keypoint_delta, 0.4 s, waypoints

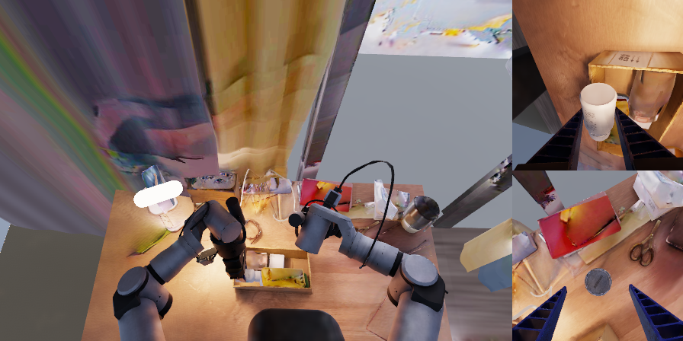R 227 1174 423, 28 85 45, 85 0 -53, 81. L -38 1207 250, 17 93 -33, 5 32 95, 42. Camera 1328, 0 89 46, 100 0 0

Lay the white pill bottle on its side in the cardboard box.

R501526500497500503504499498 L500509501498486461502513540
